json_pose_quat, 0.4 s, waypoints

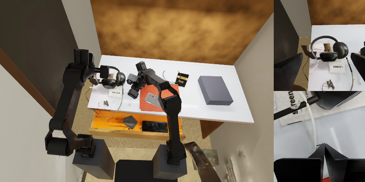R 419 26 19, 16 45 -88, 95 -30 2, 0. L 353 226 274, 76 0 -65, -1 -100 -1, 86. Camera -196 -23 917, 56 2 -83, 8 -100 3
{"right": {"position": [0.419, 0.026, 0.019], "rotation": [0.138, -0.782, -0.573, -0.202], "gripper": 0.000}, "left": {"position": [0.353, 0.226, 0.274], "rotation": [0.002, -0.908, 0.009, -0.420], "gripper": 0.086}}

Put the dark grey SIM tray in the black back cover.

{"right": {"position": [0.419, 0.028, 0.015], "rotation": [0.138, -0.784, -0.571, -0.202]}, "left": {"rotation": [0.002, -0.907, 0.009, -0.420]}}
